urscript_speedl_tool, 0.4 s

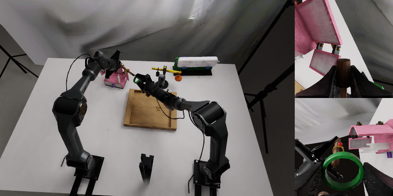R -47 727 546, -73 7 68, 2 100 -7, 53. L -162 721 646, 29 71 64, 47 -69 56, 17. Camera 930, 0 86 51, 100 0 0

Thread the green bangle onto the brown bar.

speedl(in_tool([0.002, 0.001, 0.002, 0.00, 0.00, 0.00]), a=5) # right
rq_move(225) # right
speedl(in_tool([0.000, 0.000, 0.000, 0.00, 0.00, 0.00]), a=5) # left
rq_move(255) # left
